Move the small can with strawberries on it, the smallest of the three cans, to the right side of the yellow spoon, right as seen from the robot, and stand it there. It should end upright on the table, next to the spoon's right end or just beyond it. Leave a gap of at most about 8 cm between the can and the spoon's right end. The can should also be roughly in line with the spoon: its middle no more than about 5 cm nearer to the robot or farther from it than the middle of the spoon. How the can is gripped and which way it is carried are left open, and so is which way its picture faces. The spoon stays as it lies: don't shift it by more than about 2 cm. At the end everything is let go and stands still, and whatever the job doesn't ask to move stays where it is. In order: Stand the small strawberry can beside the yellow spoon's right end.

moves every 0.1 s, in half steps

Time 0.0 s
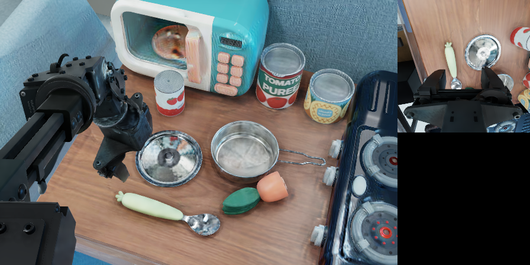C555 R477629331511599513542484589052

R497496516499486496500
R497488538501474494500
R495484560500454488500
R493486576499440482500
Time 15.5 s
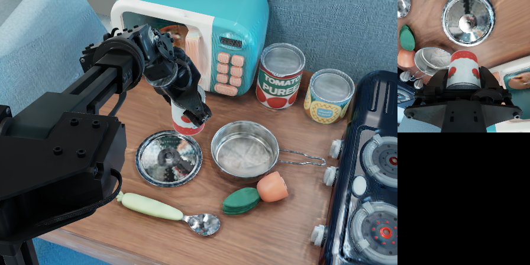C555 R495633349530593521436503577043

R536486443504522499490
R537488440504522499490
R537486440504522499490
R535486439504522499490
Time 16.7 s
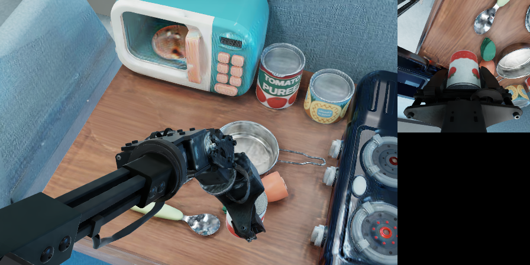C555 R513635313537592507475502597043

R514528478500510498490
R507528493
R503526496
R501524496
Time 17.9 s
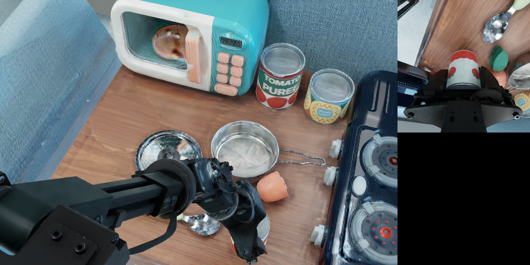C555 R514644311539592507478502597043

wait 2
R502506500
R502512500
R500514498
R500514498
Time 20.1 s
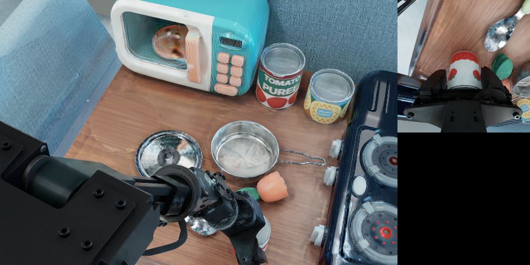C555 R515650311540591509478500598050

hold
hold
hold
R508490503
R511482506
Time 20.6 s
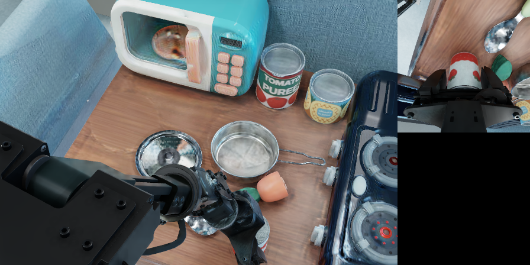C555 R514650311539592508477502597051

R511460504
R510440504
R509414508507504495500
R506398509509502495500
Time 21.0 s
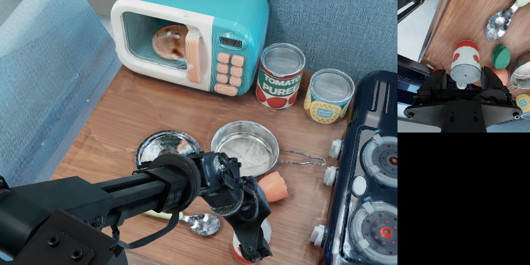C555 R515640311538593504477505597051

R506430509509502495500
R507466507509502495500
R504488501
R502490500
R502490500
R502492500
R502492500
R502490500
R502492500
R502492500
R502492500
R502492500
R502492500
R502492500
R502492500
R504490501
R504490503
R502492500
R502492500
R502492500
R502492500
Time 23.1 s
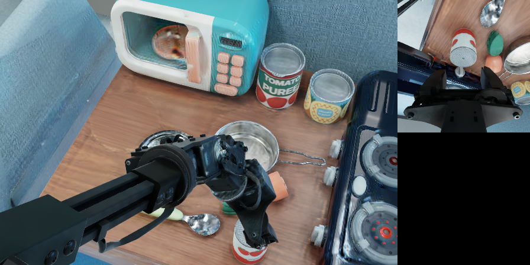C555 R515634312539592507477502597051

R502492500
R502494500
R502494500
R502494500
R502494500
R502494500
R502494500
R502496500
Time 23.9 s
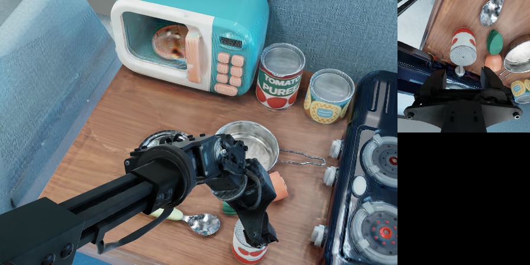C555 R516634312539592507478502597051

hold
hold
hold
hold
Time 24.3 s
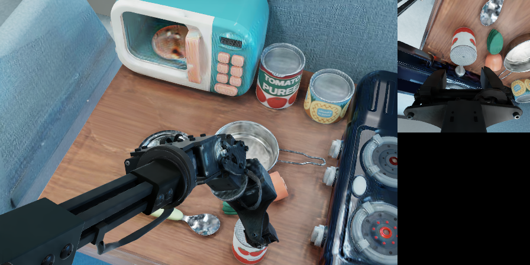C555 R516633312539592507478502598051

hold
hold
hold
hold
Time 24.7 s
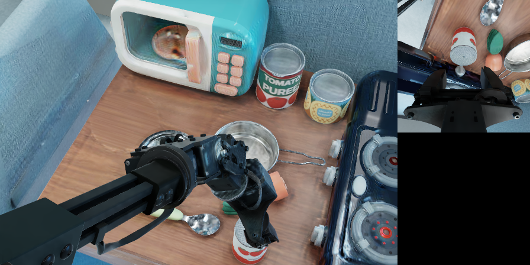C555 R516633311539592507478502598051

done
